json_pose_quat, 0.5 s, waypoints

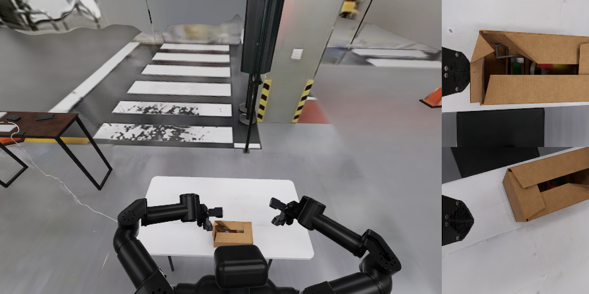R 399 -263 218, 11 29 -95, 94 -33 0, 0. L 374 112 155, -4 -29 -96, -100 0 5, 0. Camera -52 58 1299, 70 1 -71, 3 -100 2
{"right": {"position": [0.399, -0.263, 0.218], "rotation": [0.088, -0.807, -0.570, -0.128], "gripper": 0.000}, "left": {"position": [0.374, 0.112, 0.155], "rotation": [0.120, 0.703, -0.695, 0.087], "gripper": 0.000}}

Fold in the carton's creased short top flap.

{"left": {"position": [0.374, 0.052, 0.130], "rotation": [0.120, 0.702, -0.697, 0.089]}}
